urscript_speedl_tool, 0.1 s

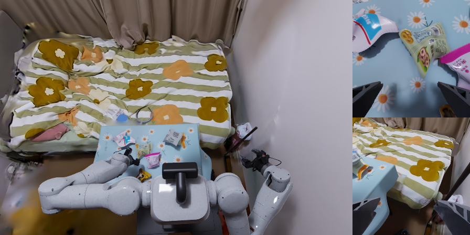R 432 1142 375, -33 58 74, 92 2 39, 79. L -264 1286 388, 8 91 41, 96 3 -26, 78. Camera 1383, 2 88 47, 100 -2 0

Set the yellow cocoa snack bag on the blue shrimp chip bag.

speedl(in_tool([0.000, 0.000, 0.000, 0.00, 0.00, 0.00]), a=5) # right
rq_move(0) # right
speedl(in_tool([-0.162, 0.180, -0.015, -0.30, -0.54, 1.33]), a=5) # left
rq_move(1) # left
